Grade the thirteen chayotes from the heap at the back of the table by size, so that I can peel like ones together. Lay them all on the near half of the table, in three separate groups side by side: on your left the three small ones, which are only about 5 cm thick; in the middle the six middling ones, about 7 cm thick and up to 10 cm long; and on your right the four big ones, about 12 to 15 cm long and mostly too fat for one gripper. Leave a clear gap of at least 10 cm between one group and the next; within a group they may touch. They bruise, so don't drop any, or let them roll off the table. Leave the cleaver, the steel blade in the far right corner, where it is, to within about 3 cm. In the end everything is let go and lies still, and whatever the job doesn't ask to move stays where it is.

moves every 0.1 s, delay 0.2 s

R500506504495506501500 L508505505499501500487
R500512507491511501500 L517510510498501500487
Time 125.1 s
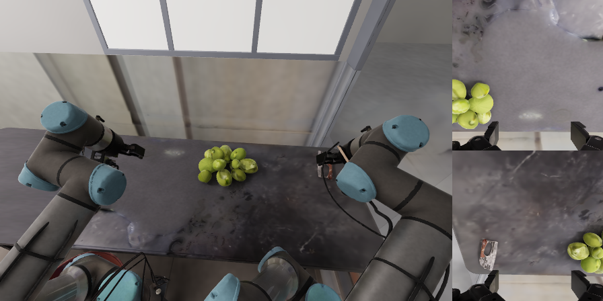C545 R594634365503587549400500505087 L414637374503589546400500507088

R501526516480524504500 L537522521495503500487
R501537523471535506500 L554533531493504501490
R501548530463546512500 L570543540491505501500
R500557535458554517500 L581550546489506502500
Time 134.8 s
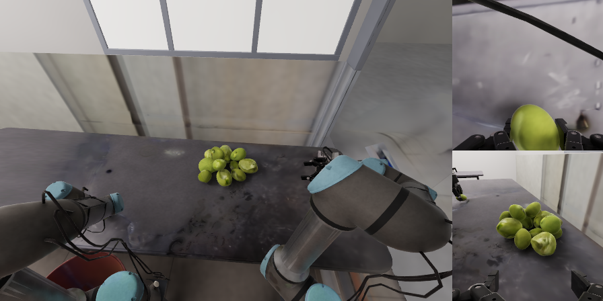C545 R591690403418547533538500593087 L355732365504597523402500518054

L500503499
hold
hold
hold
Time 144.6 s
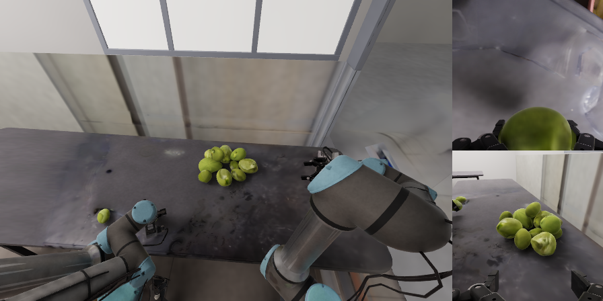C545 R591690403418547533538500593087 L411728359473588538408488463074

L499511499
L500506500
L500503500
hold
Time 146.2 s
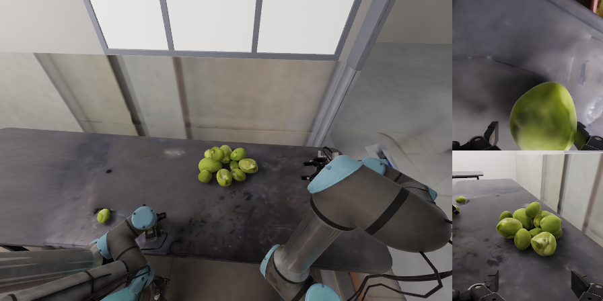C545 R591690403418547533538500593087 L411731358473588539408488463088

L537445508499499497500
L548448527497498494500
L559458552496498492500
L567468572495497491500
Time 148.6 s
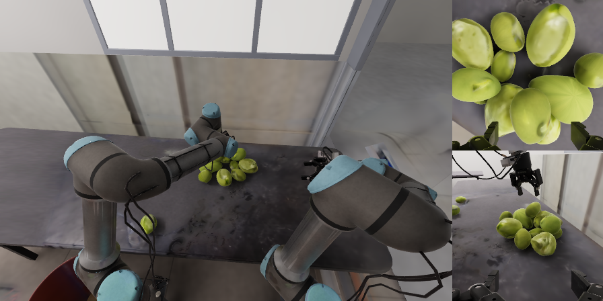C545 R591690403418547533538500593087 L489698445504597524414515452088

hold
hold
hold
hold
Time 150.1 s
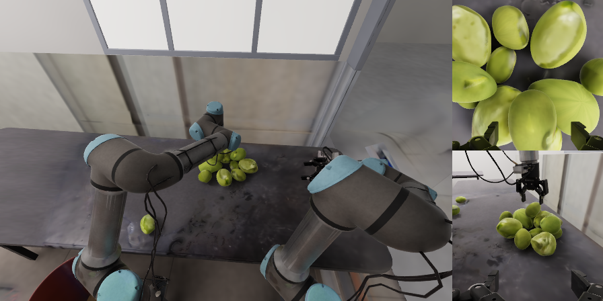C545 R591690403418547533538500593087 L489708449501600510418506443088

L500523502
L500521502
L500516501
L500511501
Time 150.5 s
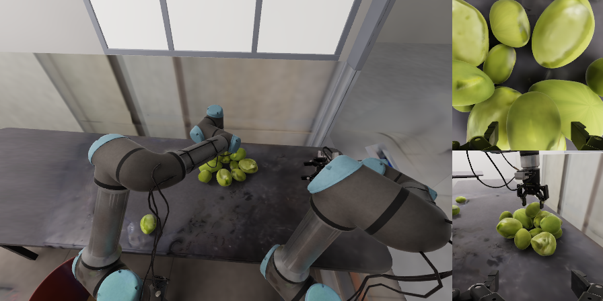C545 R591690403418547533538500593087 L490713450501600510418506443088

L500506500
L500504500
L500502500
hold
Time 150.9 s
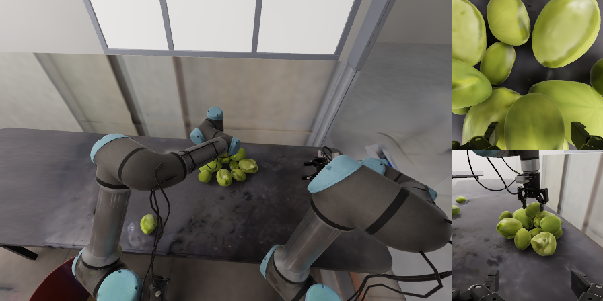C545 R591690403418547533538500593087 L490715450501600510418506443088

hold
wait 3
L500500500500500500460
L500501500500500500460
L500500500500500500460
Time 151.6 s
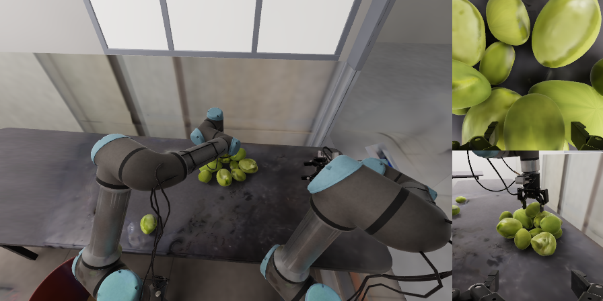C545 R591690403418547533538500593087 L490716450501600510418506443088

hold
L500488500500500500460
L500477499500500500460
L494460489500500500460
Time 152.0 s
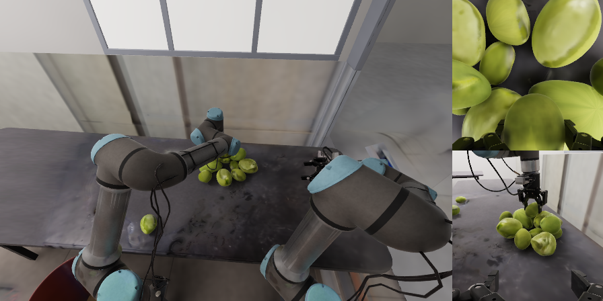C545 R591690403418547533538500593087 L490716450501600510418506443070

L489444480500500500460
L476454457497500501490
L464470436493500501490
L454489416491500502490
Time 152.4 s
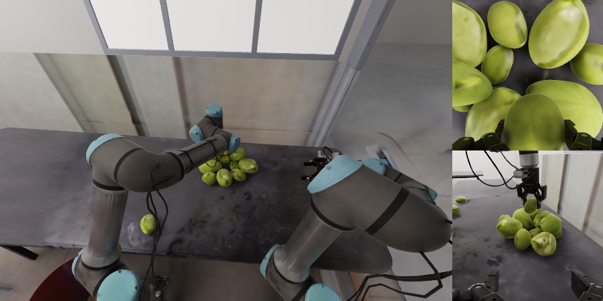C545 R591690403418547533538500593087 L488707447501600509418506443070

L447503404490500502490
L442512397489500502490
L440516393489499502490
L439518392489499501490
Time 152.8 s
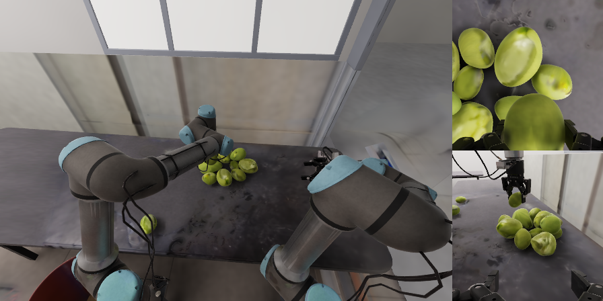C545 R591690403418547533538500593087 L477705426499600501418500443070

L439519391490500501490
L439520391490500501490
L439521390490500502490
L438521391490500502490
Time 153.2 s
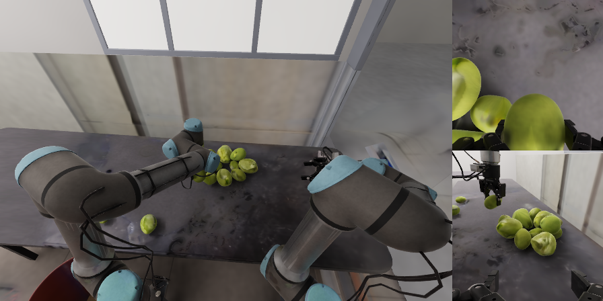C545 R591690403418547533538500593087 L463710400498600492418494443070

L438521391489500502490
L441520396490500502490
L444519401490500501490
L457523422492500501490
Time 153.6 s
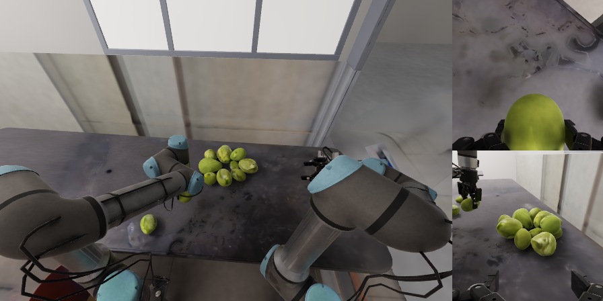C545 R591690403418547533538500593087 L448715374496598483418487444070

L468526442494500501490
L480528464496500500490
L489527480
L494526490
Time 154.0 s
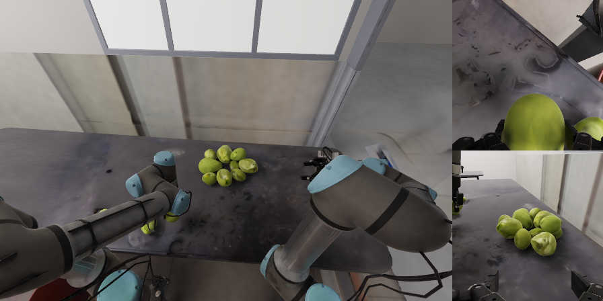C545 R591690403418547533538500593087 L439720356495597477418483445070

L497526495
L499525498
L499523499
L500517500
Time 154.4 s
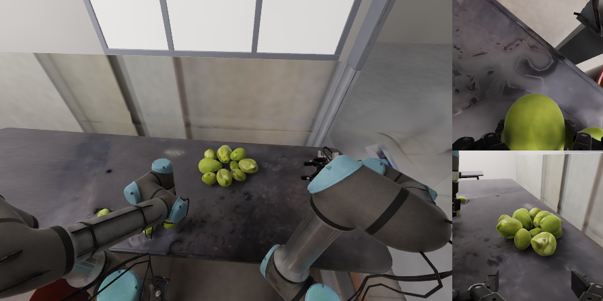C545 R591690403418547533538500593087 L437727353496597476418483445070

L500511500
L500506500
L500503500
L500502500
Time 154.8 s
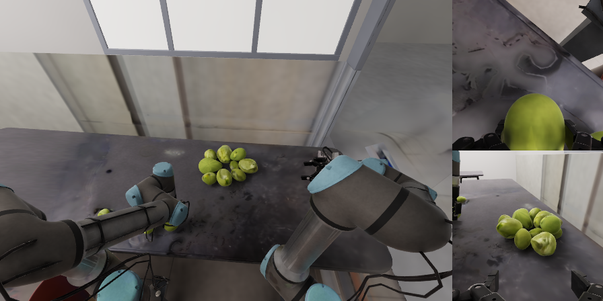C545 R591690403418547533538500593087 L437731353496597476418483445070

L500500500
hold
L500495499
L500490497
L500489497
L501490498
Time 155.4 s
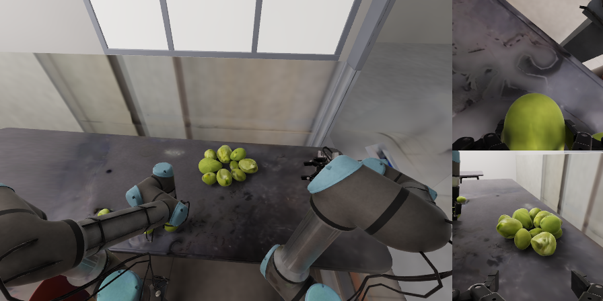C545 R591690403418547533538500593087 L437731353496597476418483445070

L502493500
L502496500
L501497501
L501498501
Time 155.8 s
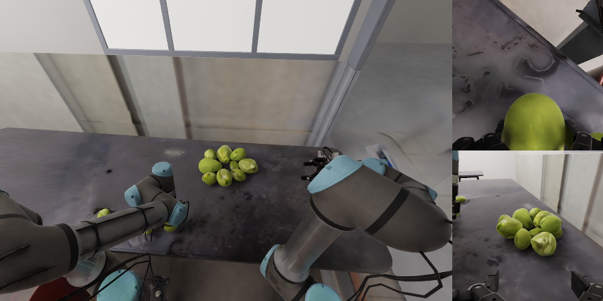C545 R591690403418547533538500593087 L437729352496597475418483445070

hold
hold
hold
hold
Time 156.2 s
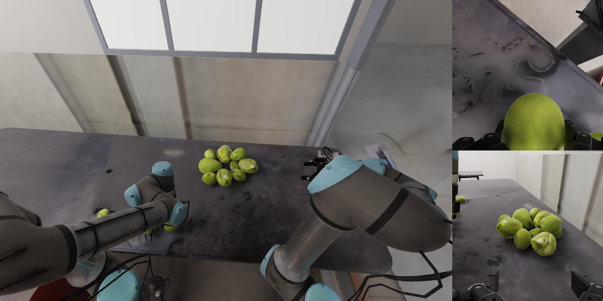C545 R591690403418547533538500593087 L437728352496597476418483445070

hold
L500500500500500500516
L500500500500500500516
L500499500500500500516
L500499500500500500516
L501489503500500500514
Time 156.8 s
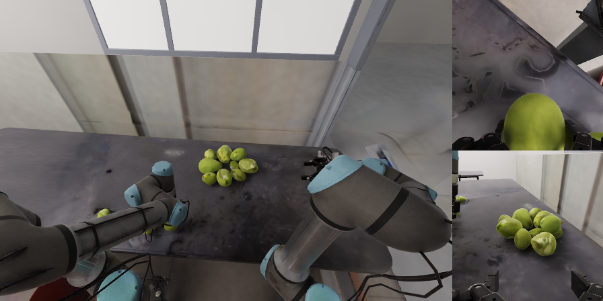C545 R591690403418547533538500593087 L437728352496597476418483445071

L501479505
L508467517500502500500
L515457527501504499500
L530461545504517498500
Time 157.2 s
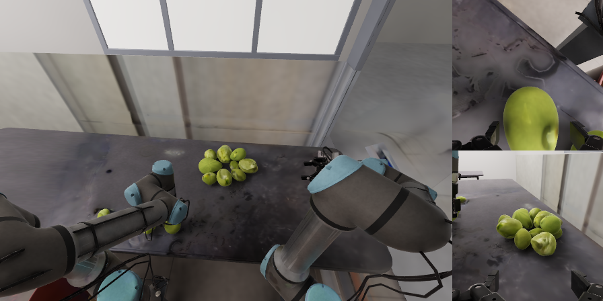C545 R591690403418547533538500593087 L438725353496597476418483445086

L542467559507528497500
L555475572509538495500
L563481581509544494500
L569484587509546493500
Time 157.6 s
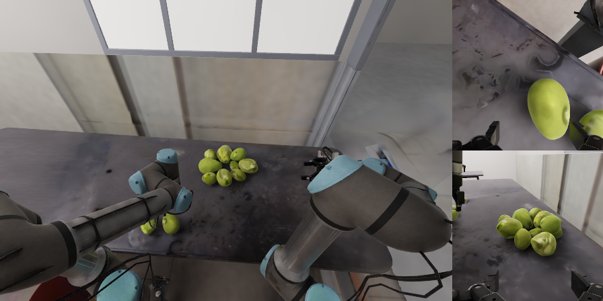C545 R591690403418547533538500593087 L445716365495598480410487458086

L573486591509547492500
L574487592509548491500
L575487593508548490500
L575487593507548489500
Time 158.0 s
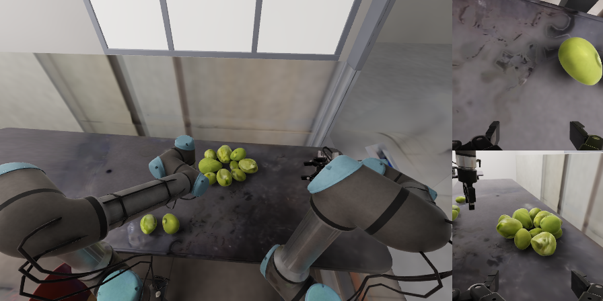C545 R591690403418547533538500593087 L461712386495599490400495494086

L575487593506548488500
L575487592504548488500
L574488592503547488500
L574488592501547488500
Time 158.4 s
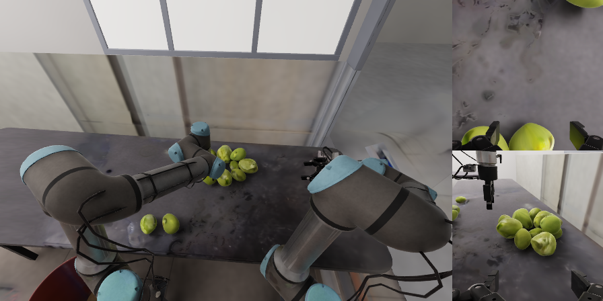C545 R591690403418547533538500593087 L482708412503600497408504538086

L574488591500547487500
L573488590499547487500
L571489589498547487500
L564490580497542489500
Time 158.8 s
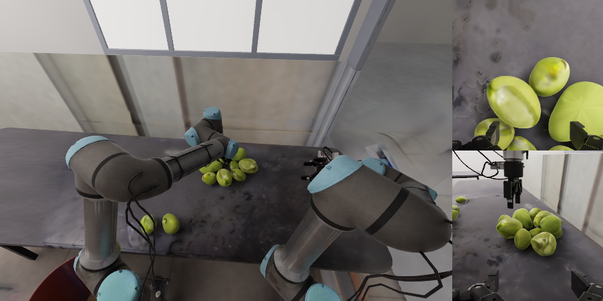C545 R591690403418547533538500593087 L497705431511599495427512567086

L557492571497538491500
L544494555497530493500
L534496543497523494500
L521498528498515496500
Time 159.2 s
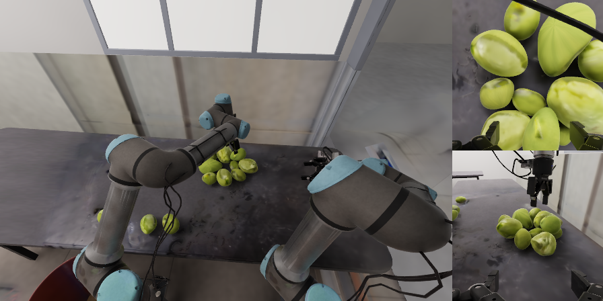C545 R591690403418547533538500593087 L513702451517598488456519588086

L512500517499509498500
L506501509499505499500
L502501504
L500501502
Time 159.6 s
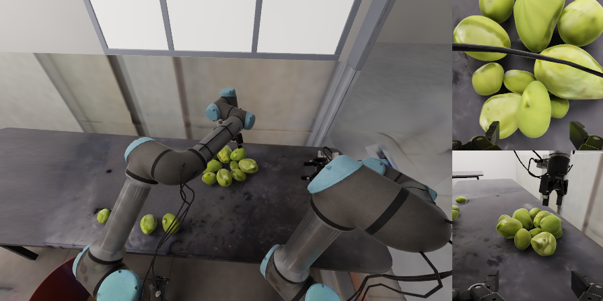C545 R591690403418547533538500593087 L518701457518597485467521592086

hold
hold
hold
hold
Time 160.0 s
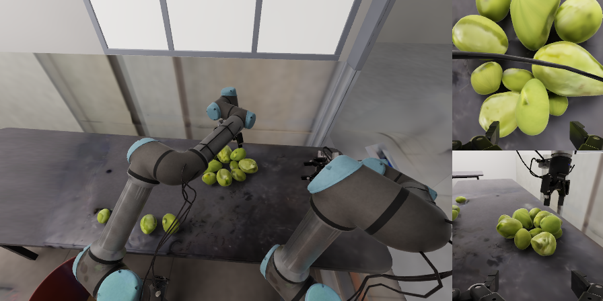C545 R591690403418547533538500593087 L518701458518597484468521592086

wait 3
L502509497504502501500
L503518494508505502500
L504523493511506502500
L506526492512507502500
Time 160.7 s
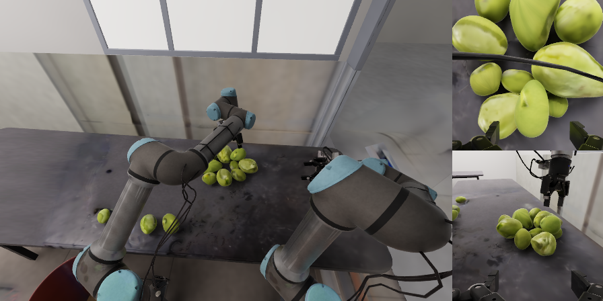C545 R591690403418547533538500593087 L518704458518597484469520593086

L505525493509506501500
L505524495507504500500
L505522496504503500500
L505520497
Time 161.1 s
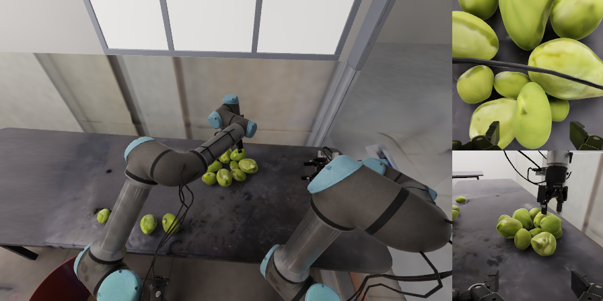C545 R591690403418547533538500593087 L519711456515599492474512596086

L505520498
L505520498
L505522498
L504523498
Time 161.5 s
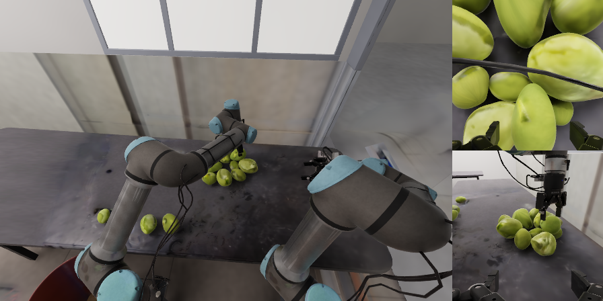C545 R591690403418547533538500593087 L520715455515599494475510596086

L504522498
L504521498
L504516499
L503511499
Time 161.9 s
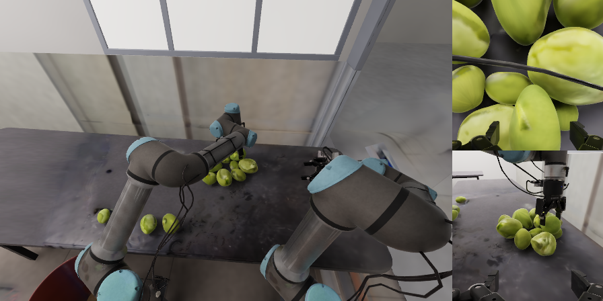C545 R591690403418547533538500593087 L521720455515599494475510596086

L502507500
L502504500
L501502500
hold
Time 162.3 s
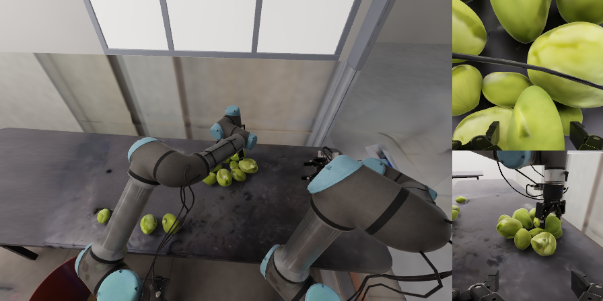C545 R591690403418547533538500593087 L521723455515599494475510596086

hold
hold
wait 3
L500500500500500500460
L500500500500500500460
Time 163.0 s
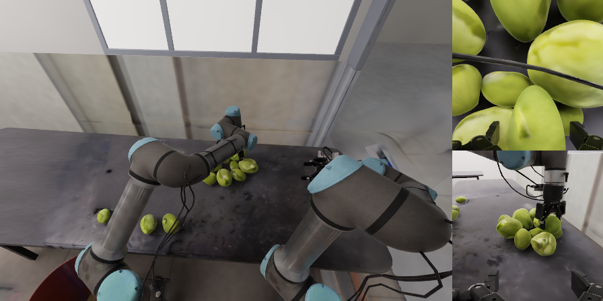C545 R591690403418547533538500593087 L521723455515599494475510596086

L500500500500500500460
hold
L500500500500500500460
L500500499500500500460
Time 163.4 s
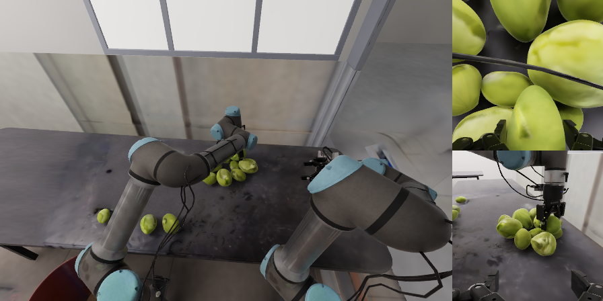C545 R591690403418547533538500593087 L521723455515599494475510596065

L500490499500500500460
L500480500500500500460
L499459497
L498438496
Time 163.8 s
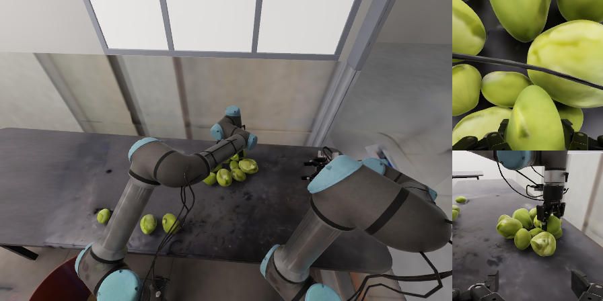C545 R591690403418547533538500593087 L521723455515599493475510596065

L491429485
L484427473
L472443453499493500490
L462461436497487501490
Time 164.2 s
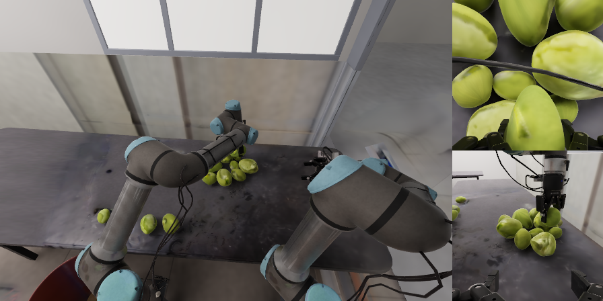C545 R591690403418547533538500593087 L520710453515599494475510596065

L453482420495484502490
L447498410495482502490
L443509403495482502490
L441515400495483502490
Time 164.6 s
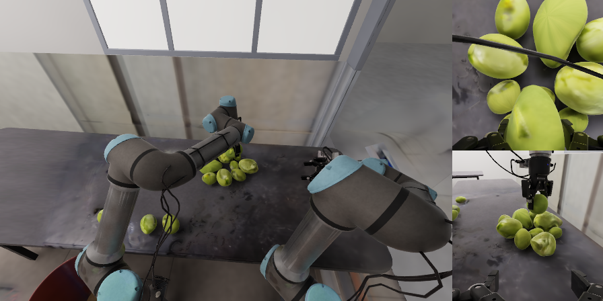C545 R591690403418547533538500593087 L511702437515599492465513593065

L440519398495483501490
L439520398495483501490
L439521397495483501490
L439521397495483501490
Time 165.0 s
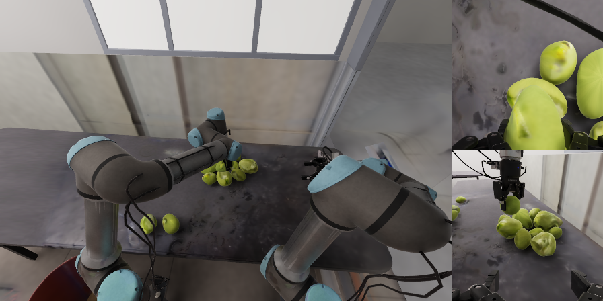C545 R591690403418547533538500593087 L497706413514598490452516586065

L439522397495483501490
L439522397495483500490
L440522398495483500490
L440522398495483500490
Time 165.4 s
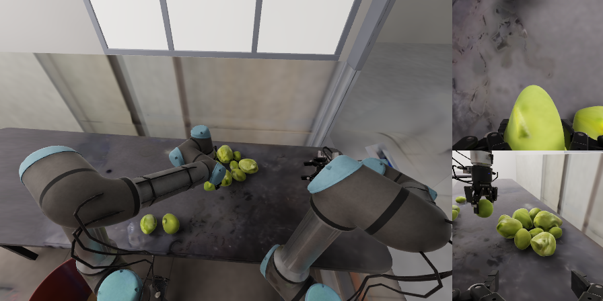C545 R591690403418547533538500593087 L483711387515598487440519578065

L444521406495484500490
L448519413495485500490
L461523435496489499490
L473527454498492499490
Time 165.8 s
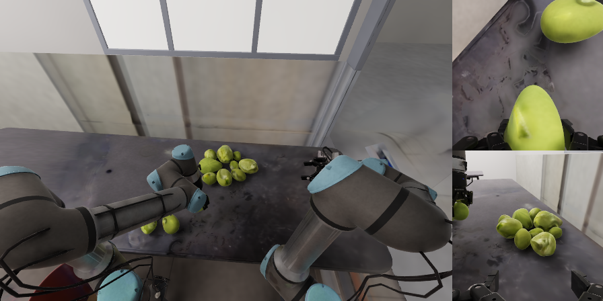C545 R591690403418547533538500593087 L469716363517597485430522568065

L484528473499495499490
L492527486
L496525493
L498525497
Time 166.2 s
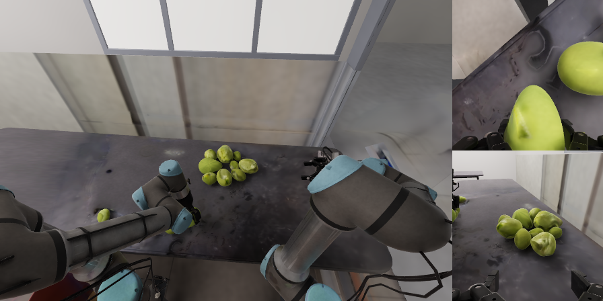C545 R591690403418547533538500593087 L463722353518597484426524563065

L500523499
L500522499
L500516500
L500511500
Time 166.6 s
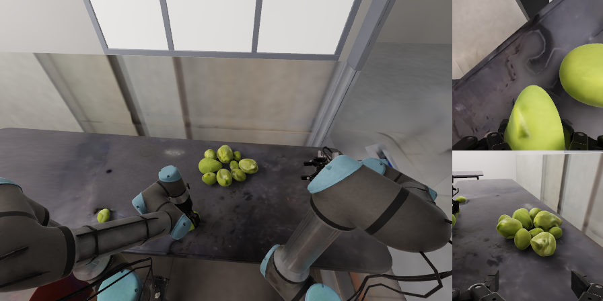C545 R591690403418547533538500593087 L463728352519597485426524562065

L500506500
L500503500
hold
hold
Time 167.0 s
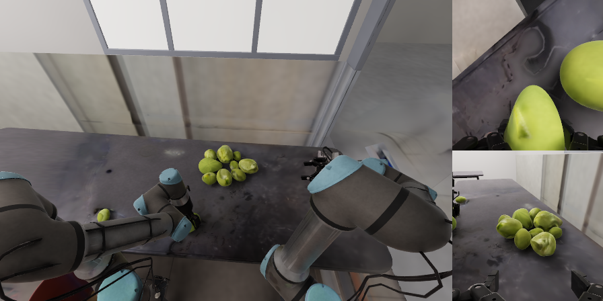C545 R591690403418547533538500593087 L463731352519597484426524562065

hold
hold
L500499500500500500523
L500499500500500500523
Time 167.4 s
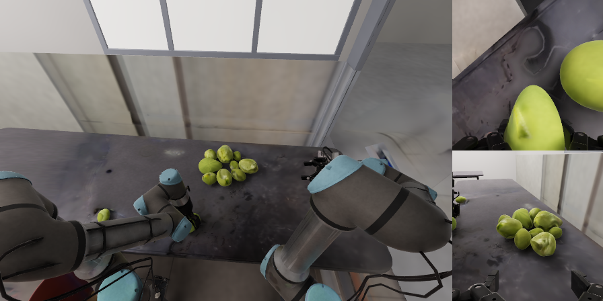C545 R591690403418547533538500593087 L463731352519597485426524562065

L500498501500500500523
L500498501500500500523
L498488503500500500520
L497478505
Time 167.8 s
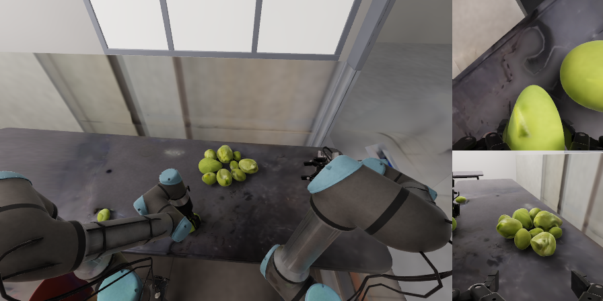C545 R591690403418547533538500593087 L463731352519597484426524562085

L498466519502501501500
L499456534503501501500
L507461559507501502500
L515468580510501502500
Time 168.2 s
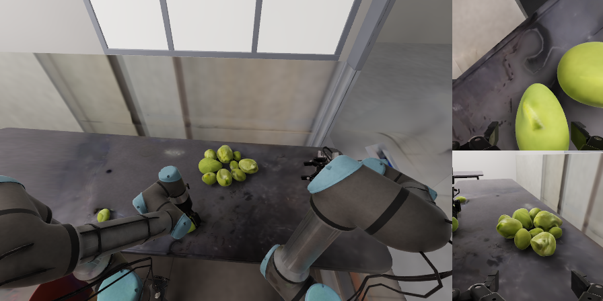C545 R591690403418547533538500593087 L462726354518597485426524563088

L521477597512501502500
L526484608514501503500
L528488612514501503500
L528490614515501503500
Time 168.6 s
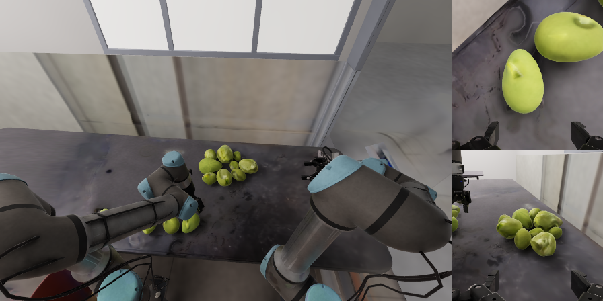C545 R591690403418547533538500593087 L466718373517598493426517565088

L526492605514501502500
L524493595512501502500
L519494575510500502500
L514496559507500501500
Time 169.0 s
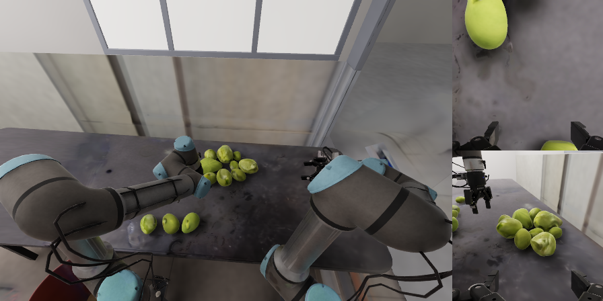C545 R591690403418547533538500593087 L473715402514599505426507567088

L509497539505500501500
L505499524503500501500
L502499513
L501500507
